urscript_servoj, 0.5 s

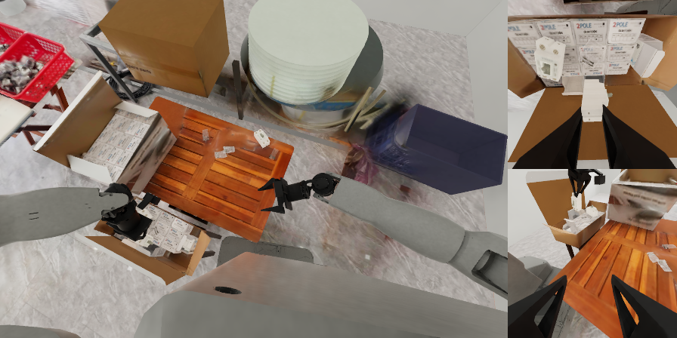R joints -31 -43 79 100 -24 2 40, 308 64 167, -26 87 -43, 96 28 -1, 69. L joints 25 96 -82 -127 108 53 -37, 129 438 193, -35 9 -93, -27 -96 1, 29. Torso joints -337. Base. Head 9 69. Camera 150 70 873, 35 6 -93, 16 -99 0
servoj([-0.5345, -0.7561, 1.3851, 1.7525, -0.4114, 0.0347, 0.7033]) # right
rq_move(58) # right
servoj([0.4372, 1.6716, -1.4361, -2.2100, 1.8923, 0.9283, -0.6532]) # left
rq_move(173) # left
set_torso([-0.337])
set_base([0.000, 0.000, 0.0000])
set_head([0.1548, 1.2060])

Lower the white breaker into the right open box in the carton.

rq_move(55) # right
servoj([0.4216, 1.6420, -1.4502, -2.1833, 1.8784, 0.9243, -0.6578]) # left
rq_move(191) # left
set_head([0.1550, 1.2086])
